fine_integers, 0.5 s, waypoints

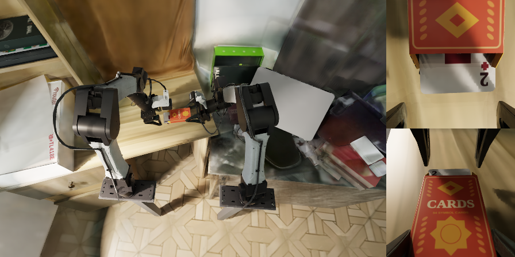R 330 21 48, -16 90 -40, 99 16 -4, 63. L 313 146 40, 0 -41 -91, -98 -16 8, 73. Camera -153 -23 848, 46 2 -89, 6 -100 1
33025,2087,4774,-13727,-15831,-8532,6255,31347,14637,4025,21433,-17856,3806,7256

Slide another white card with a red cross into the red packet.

33019,2094,4791,-13718,-15823,-8536,4006,30897,14974,4470,21366,-18072,4150,7186
